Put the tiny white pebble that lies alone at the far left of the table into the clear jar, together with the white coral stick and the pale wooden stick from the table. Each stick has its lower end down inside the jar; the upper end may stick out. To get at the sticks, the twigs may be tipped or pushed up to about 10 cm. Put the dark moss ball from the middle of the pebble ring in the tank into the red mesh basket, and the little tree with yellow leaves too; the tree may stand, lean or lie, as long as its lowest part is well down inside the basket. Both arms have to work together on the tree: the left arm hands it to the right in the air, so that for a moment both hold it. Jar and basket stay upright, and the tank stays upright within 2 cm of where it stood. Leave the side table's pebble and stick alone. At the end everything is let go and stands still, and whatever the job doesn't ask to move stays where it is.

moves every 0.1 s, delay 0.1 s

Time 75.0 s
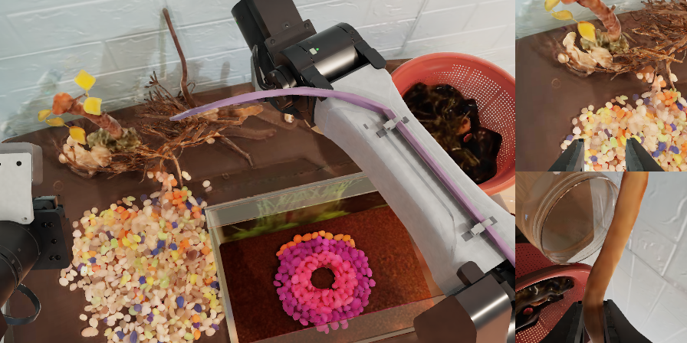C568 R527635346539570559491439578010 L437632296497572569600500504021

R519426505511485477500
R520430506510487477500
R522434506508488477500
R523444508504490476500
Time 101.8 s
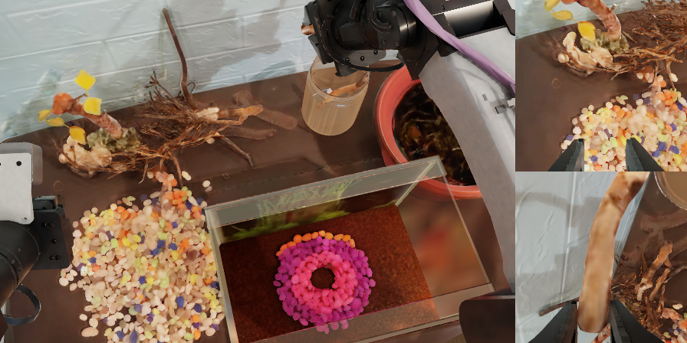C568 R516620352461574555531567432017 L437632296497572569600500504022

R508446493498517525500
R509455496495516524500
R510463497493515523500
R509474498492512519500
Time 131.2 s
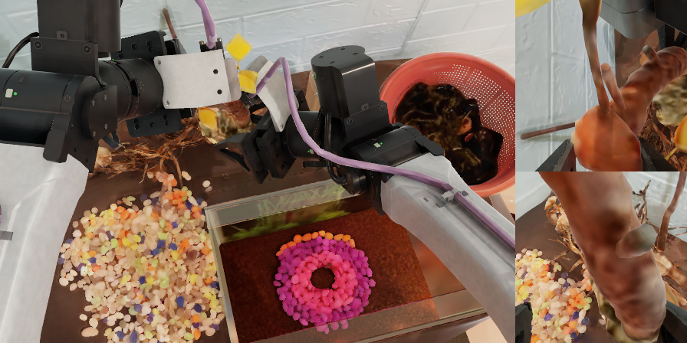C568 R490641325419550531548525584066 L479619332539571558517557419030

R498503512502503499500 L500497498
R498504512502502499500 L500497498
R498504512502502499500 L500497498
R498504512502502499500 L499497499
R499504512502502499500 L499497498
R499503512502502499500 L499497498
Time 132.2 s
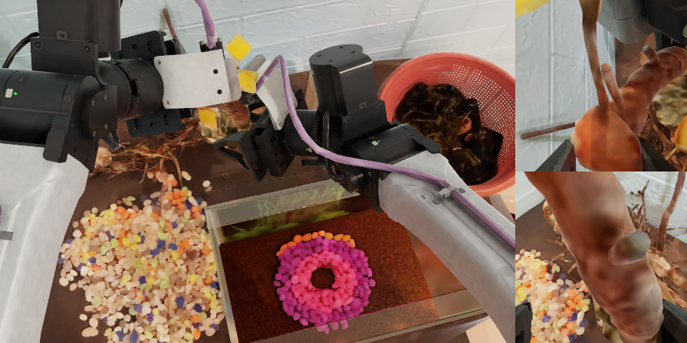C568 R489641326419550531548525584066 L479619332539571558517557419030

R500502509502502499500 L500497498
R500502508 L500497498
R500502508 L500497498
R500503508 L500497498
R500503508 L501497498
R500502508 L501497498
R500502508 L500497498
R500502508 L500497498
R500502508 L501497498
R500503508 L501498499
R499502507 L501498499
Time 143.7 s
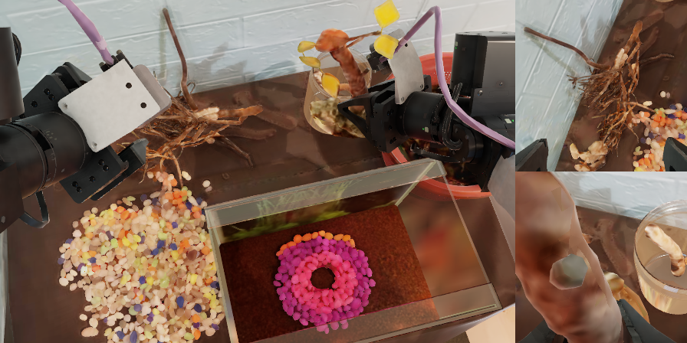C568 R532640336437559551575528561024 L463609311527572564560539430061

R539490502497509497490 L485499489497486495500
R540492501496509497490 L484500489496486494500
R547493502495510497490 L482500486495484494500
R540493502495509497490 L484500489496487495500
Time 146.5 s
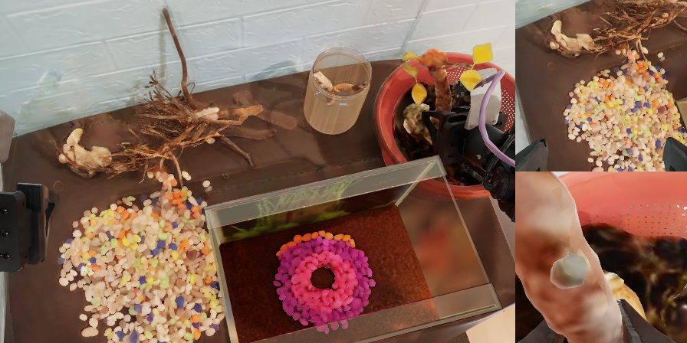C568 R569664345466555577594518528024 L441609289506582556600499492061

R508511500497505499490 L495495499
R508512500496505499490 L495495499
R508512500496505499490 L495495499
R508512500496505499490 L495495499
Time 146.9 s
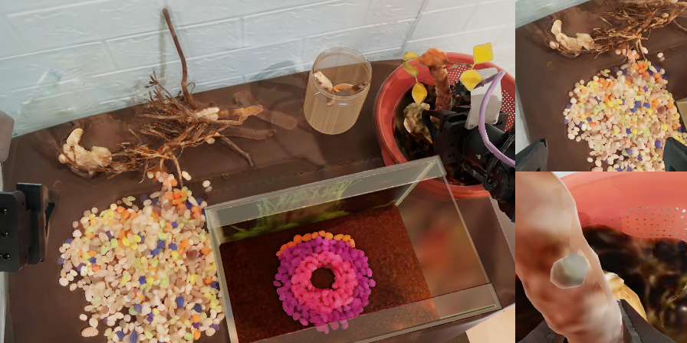C568 R569664346467554577594517528024 L441609289506582556600498492061

R507512500496505499490 L495495499
R507512500496505499490 L495495499
R507512500496505500490 L495495499
R508512500496505500490 L496496499
R508512499496505500490 L498497499
R508512499496505499490
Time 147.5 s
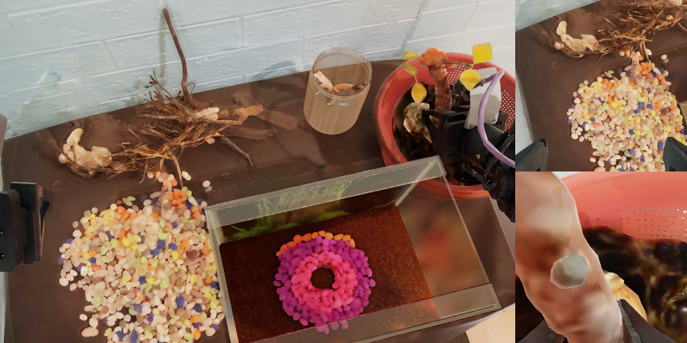C568 R569664346467554577594517528024 L439608289504582557600499494061

R508513499496505499490
R508512499496505499490
R508512500496505500490
R508512500496505499490
R508512500496505499490
R508512500496505499490
R508512500496505500490
R508512500496504500490
R507510500496504500490
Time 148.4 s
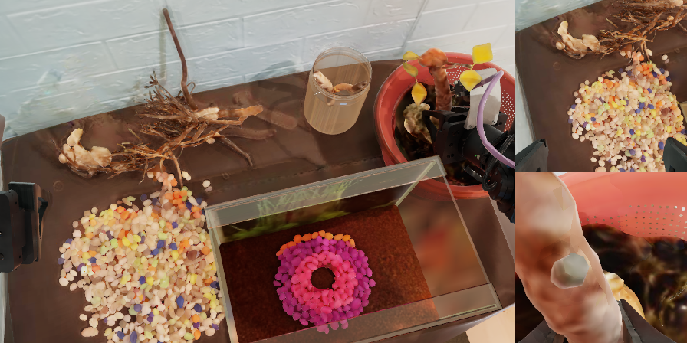C568 R570665346467555577594517528024 L439608289504582557600500494061

R507509500497504500490
R507508500497504499490
R507508500497504499490
R507508500497503499526
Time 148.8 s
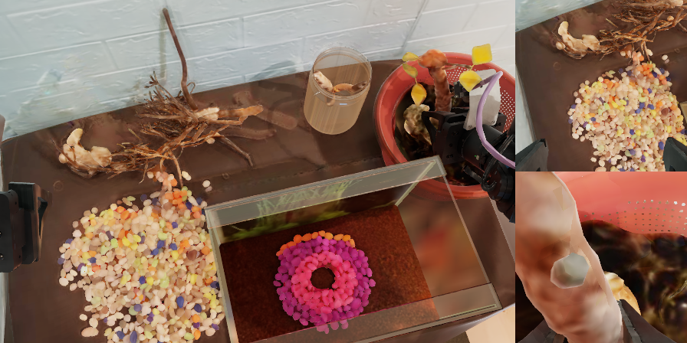C568 R570665346468555577595518527024 L439608289504582557600500494061

R506507499497503500526
R506508499497503500519
R506510497495503500500
R506512496494503500500
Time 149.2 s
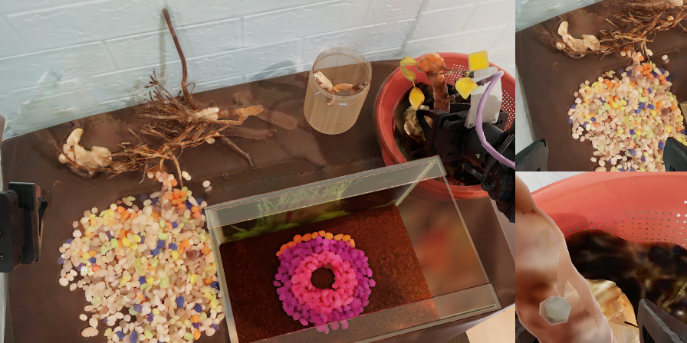C568 R570664347468553578595516528048 L439608289504582557600500494061

R505513496494503500500
R505512496494503500500
R506513496494503500500
R505513495494503500500
R505513495494503500500
R505513495494503501500
R505513495493503500500
R505513495493503500500
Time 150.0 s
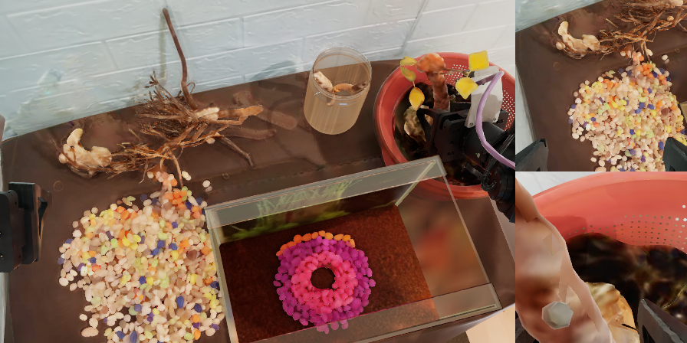C568 R570664347468553579595516528048 L439608289504582557600500494061

R505514495493503501500
R505514495493503501500
R505514495493503500500
R505514495493503500500
R505514495493503501500
R505514495493503501500
R505514495493503500500
R505514495493503500500
R505514495493503500500
R505514495493503501500
R505514495493503501500
R505513495493503500500
R505513495493503500500
R505513495493503500500
R505512496494503500500
R505512496494503500500
R505511497495503500500
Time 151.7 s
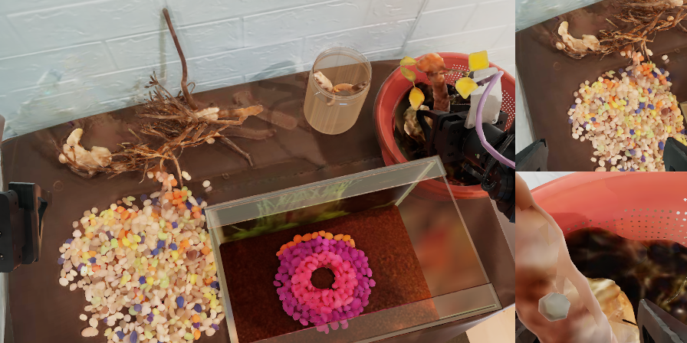C568 R570664346468554578595517527048 L439608289504582557600500494061

R505510497495503500500
R504509497496502500500
R504509497496502501500
R506503492496502501500
R509497487496502501500
R510490481496502501500
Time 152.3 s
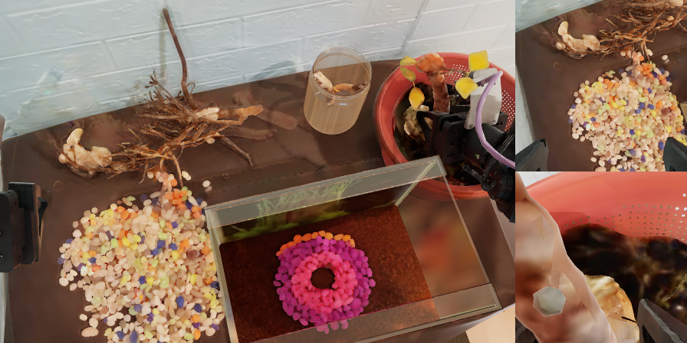C568 R570665346469555577595517526048 L439608289504582557600500494061

R511483477497502500500
R510477474496501500500
R508477473493500500500
R506472473488501499500
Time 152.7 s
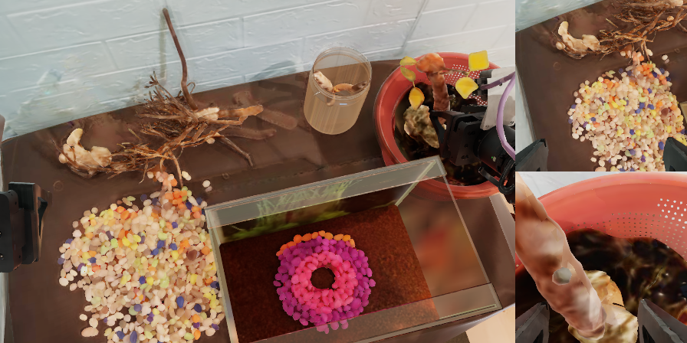C568 R573658342471555578596516524048 L439608289504582557600500494061

R505464475485501499500
R504454477481502497500
R505453475477504496500
R504476475479504497500
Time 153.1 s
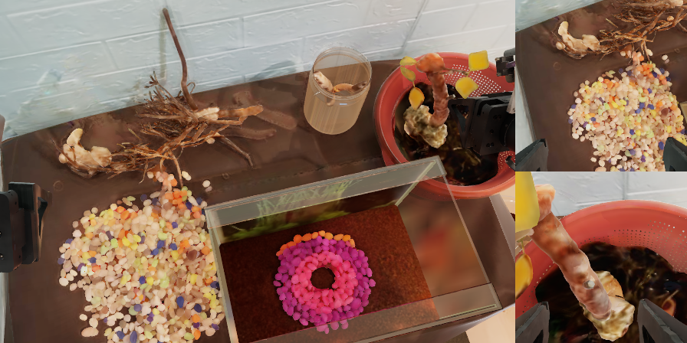C568 R575642339472561574596517522048 L439608289504582557600500494061

R502501474481503499500
R499521474484502500500
R499519481488501500500
R500513487492500499500
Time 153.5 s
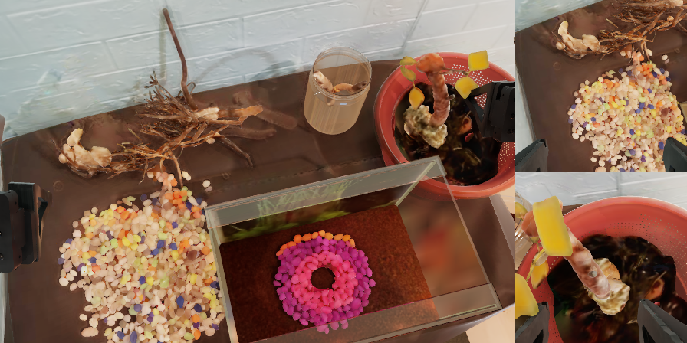C568 R576636336475570567597518517048 L439608289504582557600500494061

R500510490494500499500
R500509491495500499500
R500508493496500499500
R500507493496500499500
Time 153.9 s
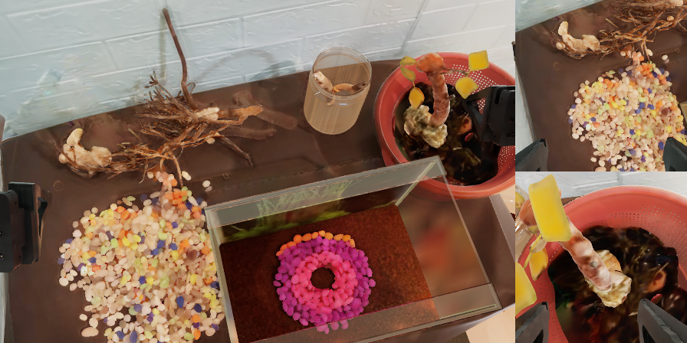C568 R576637335475571566597519517048 L439608289504582557600500494061

R500507493496500499500
R500507493496500499500
R500507493496500499500
R500507493496500499500
R500506494496500499500
R500505495
R500503497
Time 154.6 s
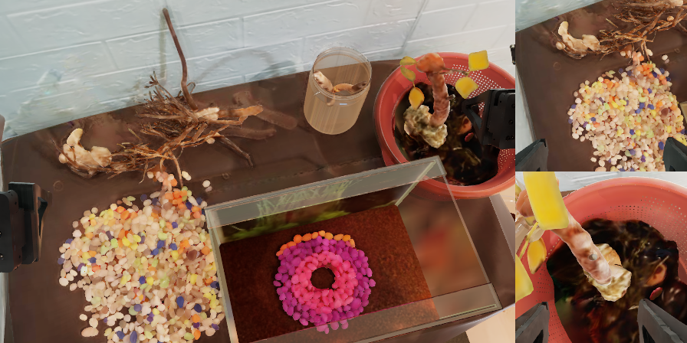C568 R576638333475573564597519516048 L439608289504582557600500494061

R500502499
hold
hold
hold
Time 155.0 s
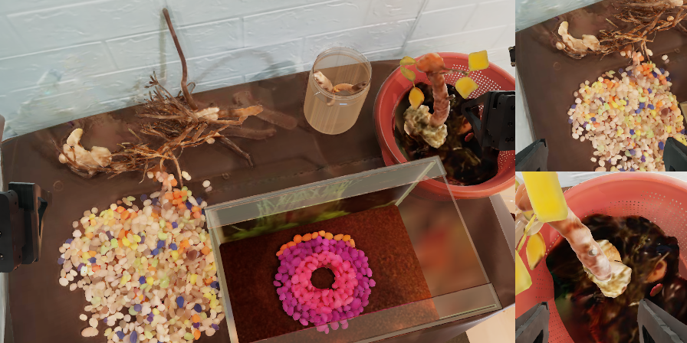C568 R576638333476574563597519516048 L439608289504582557600500494061

hold
hold
hold
hold
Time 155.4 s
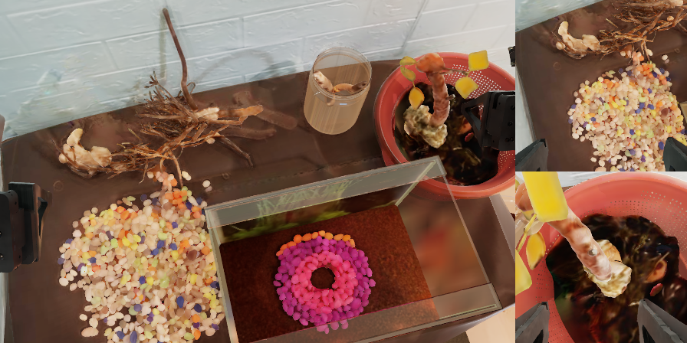C568 R576638333476574563597518516048 L439608289504582557600500494061

hold
hold
hold
hold
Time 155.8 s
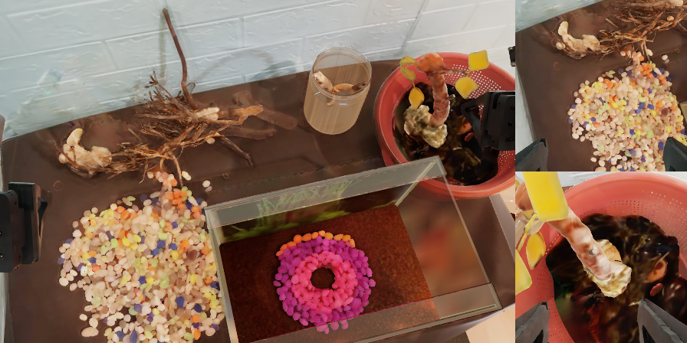C568 R576638333476574563597518516048 L439608289504582557600500494061

hold
hold
hold
hold
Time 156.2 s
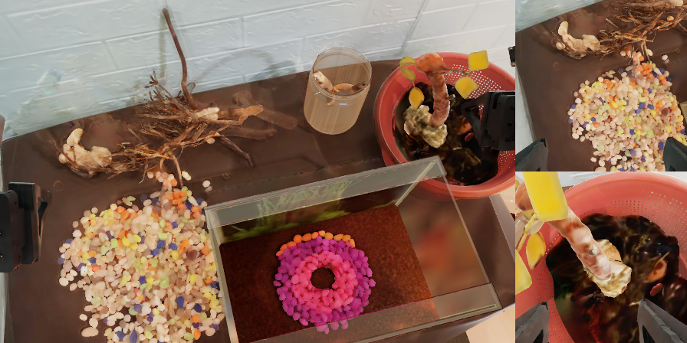C568 R576638333476574563597518516048 L439608289504582557600500494061

done
